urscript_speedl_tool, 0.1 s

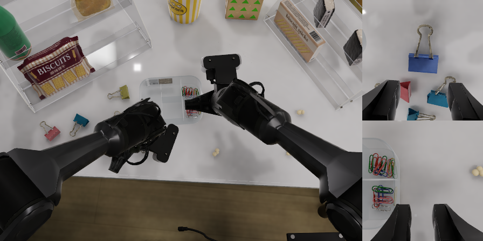R 85 768 342, -4 91 42, 100 0 8, 18. L -127 802 265, -30 94 16, -37 4 -93, 43. Camera 850, 0 93 36, 100 0 0

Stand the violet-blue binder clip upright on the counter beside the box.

speedl(in_tool([0.000, 0.000, 0.000, 0.00, 0.00, 0.00]), a=5) # right
rq_move(205) # right
speedl(in_tool([0.053, -0.014, 0.052, -0.09, -0.01, -0.01]), a=5) # left
rq_move(136) # left
